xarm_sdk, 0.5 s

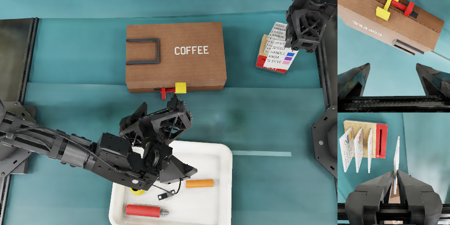R 213 -276 169, -12 4 -99, -98 15 12, 3. L 60 27 161, 82 -6 -57, -21 89 -40, 68. Camera -159 -11 792, 30 3 -95, 2 -100 -2
right.set_servo_cartesian([212.6, -276.3, 169.2, 173.1, 1.1, -98.8])
right.set_gripper_position(31)
left.set_servo_cartesian([60.4, 27.3, 160.9, -145.1, 45.8, -140.2])
left.set_gripper_position(842)

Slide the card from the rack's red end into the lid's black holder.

right.set_servo_cartesian([148.0, -208.6, 177.3, 154.6, 26.1, -82.0])
right.set_gripper_position(0)
left.set_servo_cartesian([59.9, -7.7, 178.9, -98.3, 28.6, -107.3])
left.set_gripper_position(838)
